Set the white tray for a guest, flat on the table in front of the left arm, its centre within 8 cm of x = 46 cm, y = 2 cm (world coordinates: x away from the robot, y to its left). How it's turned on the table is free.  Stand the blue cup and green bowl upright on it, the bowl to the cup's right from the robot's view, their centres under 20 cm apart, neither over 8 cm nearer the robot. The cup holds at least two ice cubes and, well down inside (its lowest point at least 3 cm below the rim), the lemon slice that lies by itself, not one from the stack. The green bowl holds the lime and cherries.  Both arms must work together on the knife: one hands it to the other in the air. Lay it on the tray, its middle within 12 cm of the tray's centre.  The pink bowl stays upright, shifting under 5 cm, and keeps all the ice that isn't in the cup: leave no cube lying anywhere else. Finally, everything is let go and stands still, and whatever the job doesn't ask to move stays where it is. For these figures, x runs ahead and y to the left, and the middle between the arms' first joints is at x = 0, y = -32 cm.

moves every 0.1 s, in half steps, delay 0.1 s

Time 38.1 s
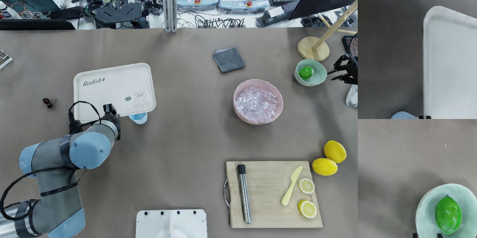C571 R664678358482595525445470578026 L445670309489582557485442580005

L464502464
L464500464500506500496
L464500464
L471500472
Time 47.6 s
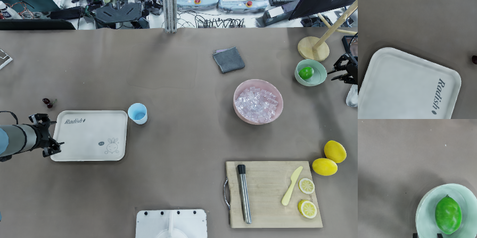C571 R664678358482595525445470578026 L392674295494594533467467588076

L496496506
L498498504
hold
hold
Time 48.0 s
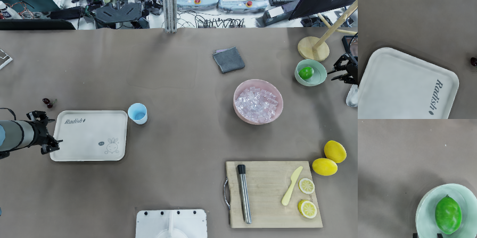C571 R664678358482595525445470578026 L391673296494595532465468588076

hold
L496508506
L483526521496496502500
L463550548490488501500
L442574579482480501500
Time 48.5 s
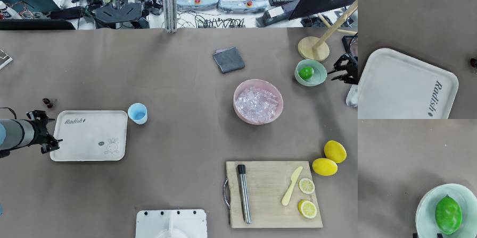C571 R664678358482595525445470578026 L390674298493595531464469588076

L420590610474472499500
L401592637470464494500
L390584656466458490500
L383564668467456486500
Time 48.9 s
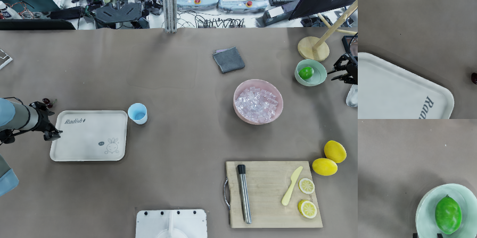C571 R664678358482595525445470578026 L381684309490597521455477586076

L385540668469456482500
L394518659473458481500
L409500635477464481500
L433492603483472483500
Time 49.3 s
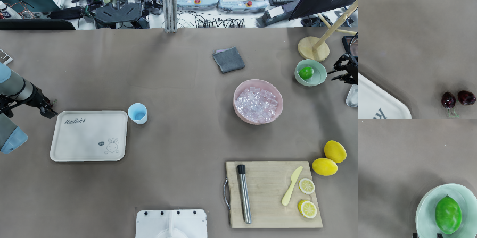C571 R664678358482595525445470578026 L368691329494600506439491578076

L456490568489482487500
L476492539494488492500
L487496521498494496500
L495498510
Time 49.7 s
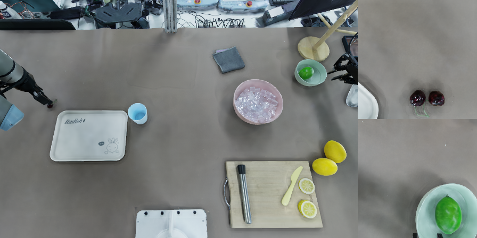C571 R664678358482595525445470578026 L361690339499600500431500572076

L498500504
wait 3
R500512500
R498524498
R498534498
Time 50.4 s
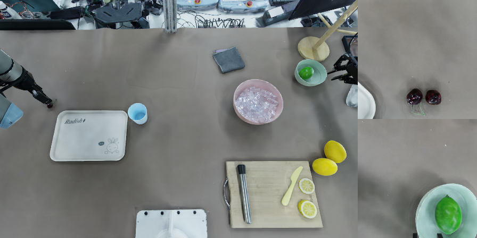C571 R664678358482595525445470578026 L361690340500600500430500572076

R496534498
R496534500
R496534500
R496532500
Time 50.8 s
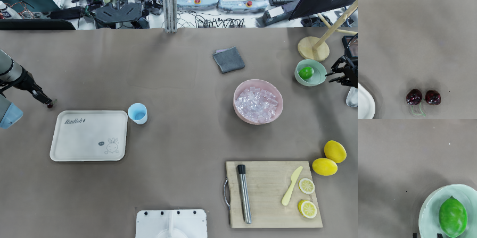C571 R664682358482595525445470578026 L360690340500600500430500572076

R496532500
R496528500
R494526502
R494524502
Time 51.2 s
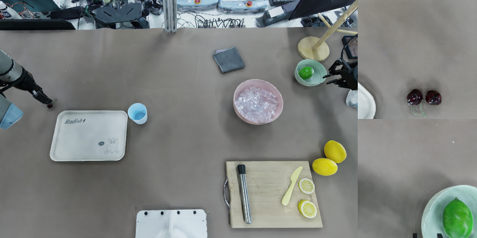C571 R664686358482595525445470578026 L361690340500600500430500572076

R494522504
R494520504
R494520504
R496518504
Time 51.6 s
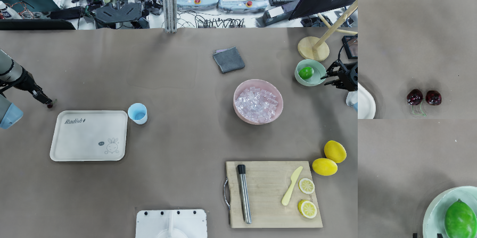C571 R664688358482595525445470578026 L361690340500600500430500572076

R496516504
R496514504
R496512504
R496510504
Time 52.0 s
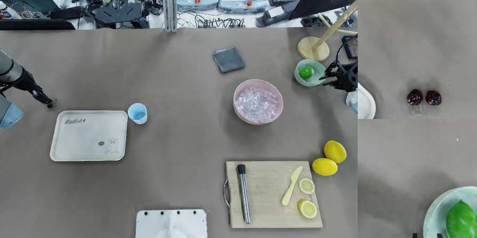C571 R664690359482595525445470578026 L361690340500600500430500572076

R496510502
R496510502
R496510502
R496510502
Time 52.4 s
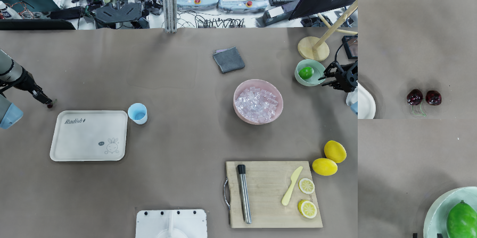C571 R663691359482595525445470578026 L361690340500600500430500572076

R496510504
R496510504
R496510504
R496508504
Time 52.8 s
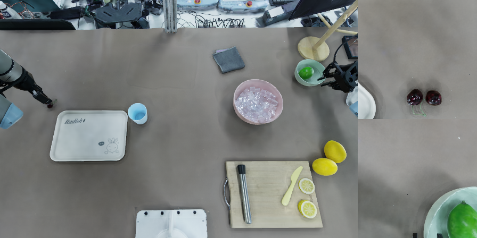C571 R663692359482595525445470578026 L361690340500600500430500572076

R496508502
R496508502
R496508502
R496506502
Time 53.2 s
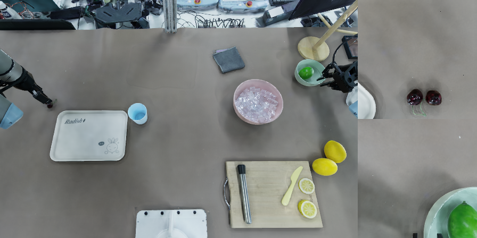C571 R663693359482595525445470578026 L361690340500600500430500572076

R496504502
R496502500
R498502500
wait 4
R500500500500500500474
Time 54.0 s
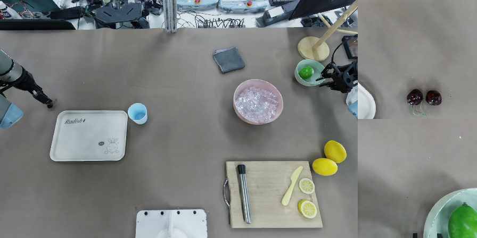C571 R663694360482595525445470578026 L361690340500600500430500572076

R498500500500500500474
R498500500500500500474
hold
R500498500500500500484
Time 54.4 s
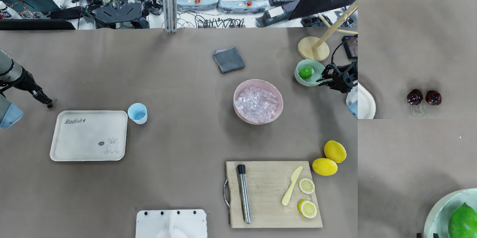C571 R663694360482595525445470578010 L361690340500600500430500572076

hold
R494476500
R488452497
R457430488500496500496
